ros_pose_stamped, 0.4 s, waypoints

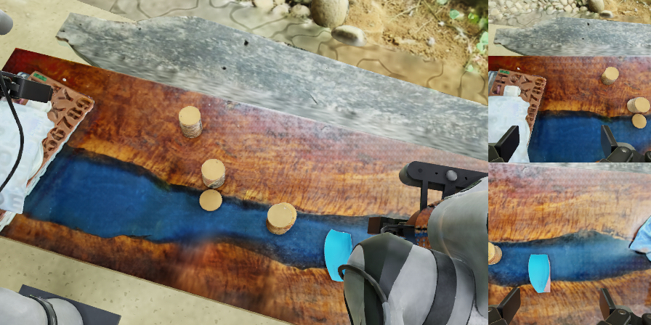R 331 -312 242, 26 2 -96, 9 -100 0, 89. L 348 351 385, 46 -3 -89, -1 -100 3, 90. Camera 59 -101 978, 40 12 -91, 28 -96 0
right_pose: {position: {x: 0.3311, y: -0.3121, z: 0.2423}, orientation: {x: -0.990, y: -0.047, z: -0.133, w: 0.004}}
right_gripper: {position: 0.0889}
left_pose: {position: {x: 0.3481, y: 0.3510, z: 0.3851}, orientation: {x: 0.972, y: 0.000, z: 0.234, w: 0.013}}
left_gripper: {position: 0.0896}

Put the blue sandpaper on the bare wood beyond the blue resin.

right_pose: {position: {x: 0.3225, y: -0.2533, z: 0.0766}, orientation: {x: -0.996, y: -0.089, z: -0.016, w: -0.001}}
right_gripper: {position: 0.0896}
